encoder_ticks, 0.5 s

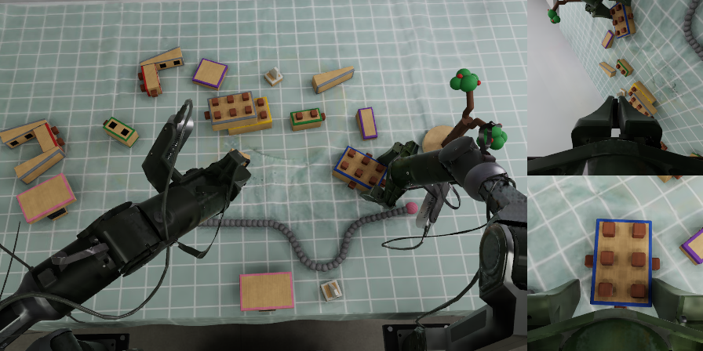R joints -9 101 -49 44 42 79, 327 -248 28, 23 41 -88, 86 -50 -1, 78. L joints -54 71 -64 14 37 -100, 248 15 261, 57 -52 -63, -35 53 -77, 5. Camera 3 -12 856, 38 -1 -93, -3 -100 0
1951,3197,1485,2546,2526,2941,78,1430,2861,1323,2208,2464,909,5

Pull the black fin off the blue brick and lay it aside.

1930,3129,1447,2475,2597,3010,77,1563,2942,1315,2079,2518,987,0
